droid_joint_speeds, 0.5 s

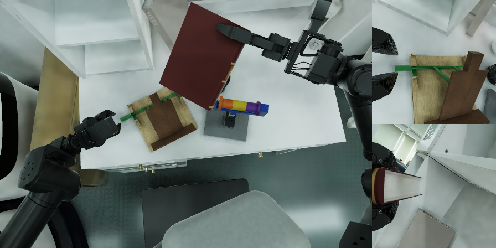R joints -35 -45 19 -98 -116 45 -1, 558 -87 400, 51 86 -9, 43 -34 -83, 46. L joints 7 59 -10 -127 -1 42 -42, 426 262 102, 45 -36 -81, -88 -34 -34, 30. Camera 201 41 1003, 20 -2 -98, -10 -99 0

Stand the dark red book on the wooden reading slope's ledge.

[-0.14, 0.25, 0.25, 0.30, 0.45, 0.14, 0.73, 1.00, 0.00, 0.00, 0.00, 0.00, 0.00, 0.00, 0.00, 0.68]
